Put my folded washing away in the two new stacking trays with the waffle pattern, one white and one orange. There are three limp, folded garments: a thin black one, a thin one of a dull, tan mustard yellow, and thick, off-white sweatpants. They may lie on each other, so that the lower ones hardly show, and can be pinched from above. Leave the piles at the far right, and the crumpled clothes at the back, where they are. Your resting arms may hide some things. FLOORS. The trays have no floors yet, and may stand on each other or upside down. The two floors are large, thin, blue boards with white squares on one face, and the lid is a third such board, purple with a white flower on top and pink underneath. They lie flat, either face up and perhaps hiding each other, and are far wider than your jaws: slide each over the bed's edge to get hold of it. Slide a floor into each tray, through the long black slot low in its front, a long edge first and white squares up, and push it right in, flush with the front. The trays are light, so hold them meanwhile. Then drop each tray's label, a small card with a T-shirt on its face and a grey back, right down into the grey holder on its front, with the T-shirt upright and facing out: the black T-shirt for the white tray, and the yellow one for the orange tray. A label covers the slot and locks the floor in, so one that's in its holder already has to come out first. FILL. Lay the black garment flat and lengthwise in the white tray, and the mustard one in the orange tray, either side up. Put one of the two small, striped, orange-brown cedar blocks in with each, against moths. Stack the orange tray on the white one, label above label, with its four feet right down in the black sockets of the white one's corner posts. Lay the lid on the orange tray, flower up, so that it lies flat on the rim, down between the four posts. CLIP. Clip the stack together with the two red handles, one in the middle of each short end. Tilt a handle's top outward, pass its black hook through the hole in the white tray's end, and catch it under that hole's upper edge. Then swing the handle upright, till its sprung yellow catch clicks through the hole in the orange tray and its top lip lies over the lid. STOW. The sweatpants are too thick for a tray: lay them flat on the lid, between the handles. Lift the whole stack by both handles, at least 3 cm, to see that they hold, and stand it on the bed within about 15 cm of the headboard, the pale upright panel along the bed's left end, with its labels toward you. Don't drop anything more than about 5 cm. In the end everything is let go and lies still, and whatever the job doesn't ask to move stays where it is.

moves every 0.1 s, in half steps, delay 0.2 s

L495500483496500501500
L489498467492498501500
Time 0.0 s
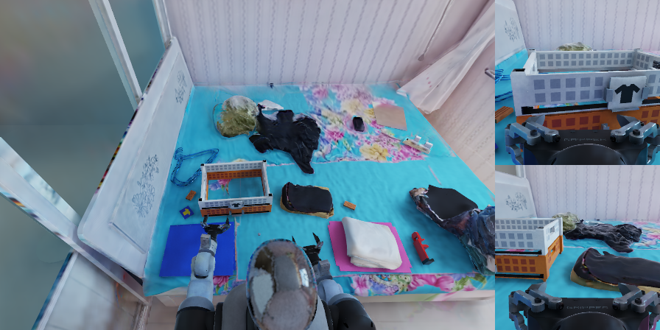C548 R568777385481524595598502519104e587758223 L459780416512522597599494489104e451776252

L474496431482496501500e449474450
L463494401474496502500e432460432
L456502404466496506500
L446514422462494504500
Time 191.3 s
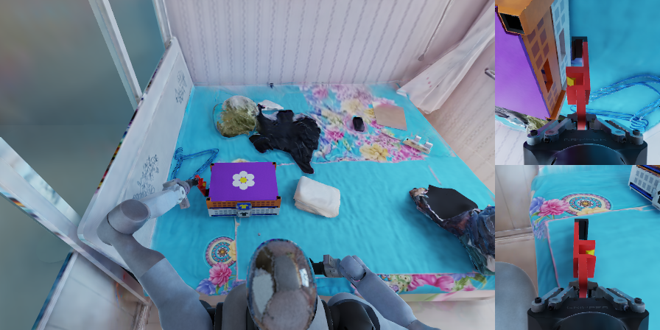C548 R552796351425564516520499598012e649727263 L436763460516563576405531494012e408660334

R530408594525480467490
R533408602527478465490
R536408606526478463490
R536408608526480463490
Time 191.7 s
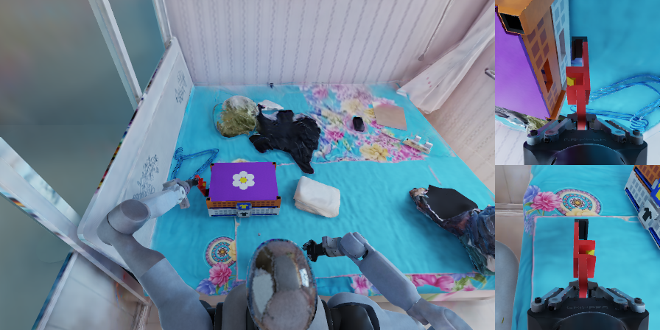C548 R558780367437576517506483598012e652723277 L436763460516563576405531494012e408660334

R534406608525480465490
R534406606525480465490
R534404608527480465490e480470611
R534406606525480465490e481452605
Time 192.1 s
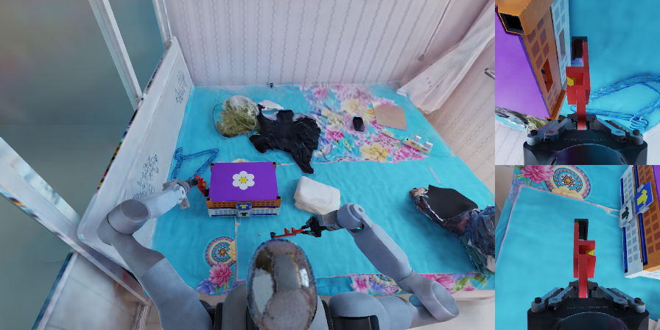C548 R566763387457588523484468593012e649722299 L436763460516563576405531494012e408660334

R538406605525482465490
R535408604525482465490
R537410603524480464490e489396567
R535422602523478466490
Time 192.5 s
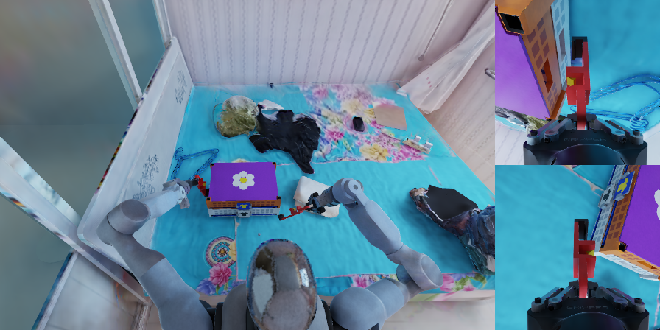C548 R572745407476591534461459583012e645714319 L436763460516563576405531494012e408660334

R529432601523478468490
R513464591522476472490
R503484589522472474490e481464530
R491516583518468477490e486472523
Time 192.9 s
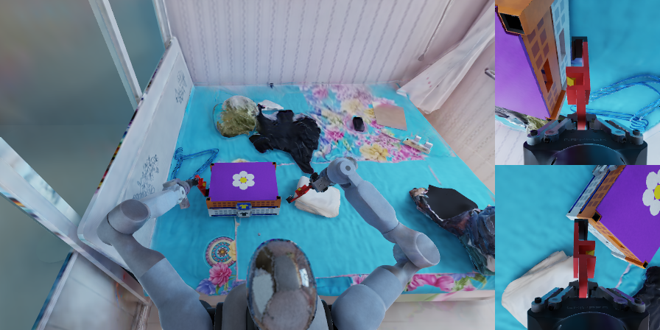C548 R577732428490588547437458566012e641702330 L436763460516563576405531494012e408660334

R485532580518464477490
R470564574515460481490
R459584570513458484490
R458600566512458484490
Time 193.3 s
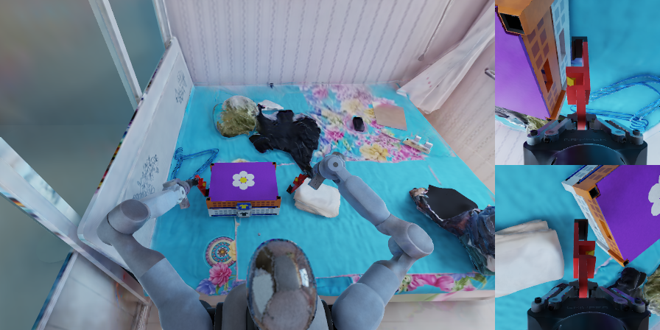C548 R572738445490581557416462539012e636701335 L436763460516563576405531494012e408660334

R456600564512458486490
R466586552508466488490
R474572541507474491490
R485544531505484495490
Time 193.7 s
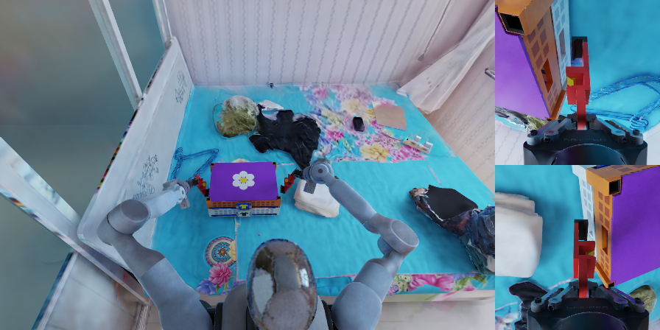C548 R563757458480578560405469508012e631706340 L436763460516563576405531494012e408660334

R493532517501490496490e492486512
R500512510e499482506
R505498507
R505494503
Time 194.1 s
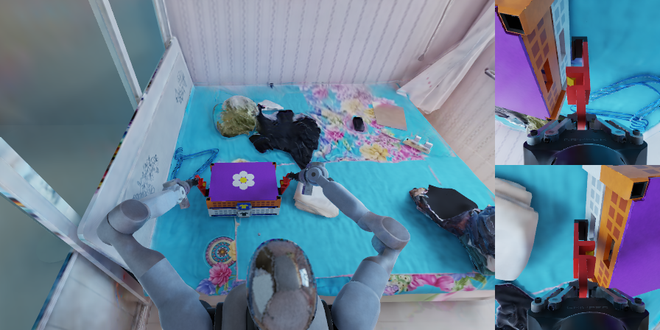C548 R560764462477577560404472498012e628707343 L436763460516563576405531494012e408660334

R502496502
R502496502
R502496502
hold
hold
